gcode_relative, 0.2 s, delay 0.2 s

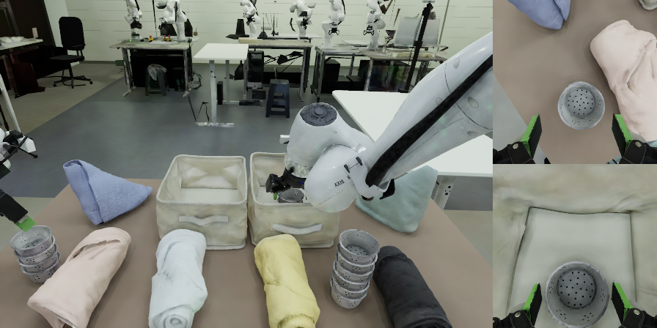R 629 -135 62, 49 4 -87, 8 -100 0, 87. L 378 450 156, 30 -17 -94, -51 -86 0, 86. Camera -103 -22 562, 88 2 -48, 3 -100 2

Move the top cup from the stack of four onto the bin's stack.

T1 G91 G1 X-8.3 Y-2.7 Z35.8 A0.0 B0.2 C0.4 S87.0
